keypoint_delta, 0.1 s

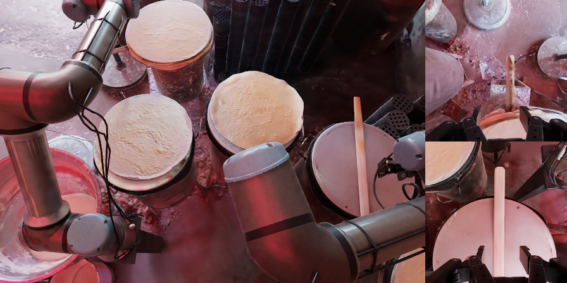R 558 793 224, -1 100 -4, -99 0 14, 56. L -389 855 818, 3 100 1, -28 0 96, 62. Camera 1775, 1 92 39, 100 -1 0

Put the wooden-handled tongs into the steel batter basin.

R500500500504500499495500501 L456521514498500505504500498
